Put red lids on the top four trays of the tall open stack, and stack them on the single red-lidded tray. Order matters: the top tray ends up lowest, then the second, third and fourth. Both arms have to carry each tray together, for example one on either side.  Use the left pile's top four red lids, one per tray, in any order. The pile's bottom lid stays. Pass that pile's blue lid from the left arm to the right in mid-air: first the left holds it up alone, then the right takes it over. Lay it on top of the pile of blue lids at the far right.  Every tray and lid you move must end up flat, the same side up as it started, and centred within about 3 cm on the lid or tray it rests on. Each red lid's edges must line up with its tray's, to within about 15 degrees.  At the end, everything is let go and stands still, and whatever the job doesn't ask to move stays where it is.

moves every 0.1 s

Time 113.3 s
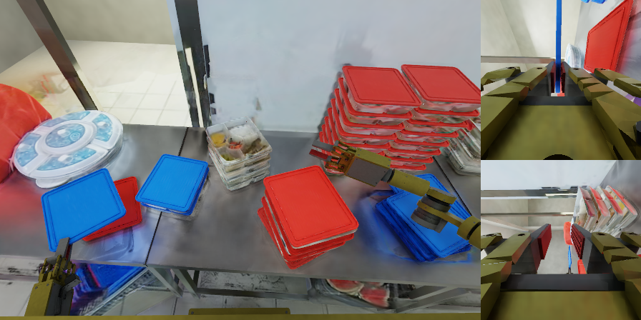C550 R556631378413500550500600499031e656614263 L381655312475502597500600498007e348614193 E500549

L553482532504509501494
L553482532504510500494
L553482532504510500494
L553481532504510500494
L553481533504509500494
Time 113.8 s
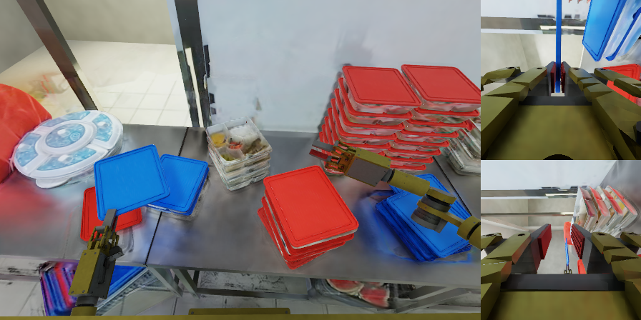C550 R556631378413500550500600499031e656614263 L411645330494496600500600504007e356626204 E500549

L553481532504509500494
L553481532504510500494e516519533
L554483531503510500494e517517533
L555483529503510500494
L557484526502510499494
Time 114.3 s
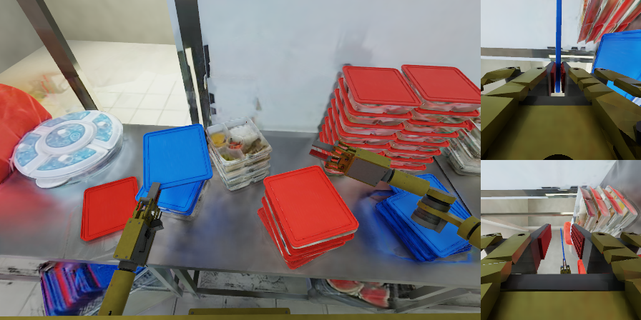C550 R556631378413500550500600499031e656614263 L441637346513490599502599510007e366636220 E500549

L559486524501510500494
L560488520499511500494
L561490518498511500494
L562492515498511501494e537509512
L562493513497511501494e540508509
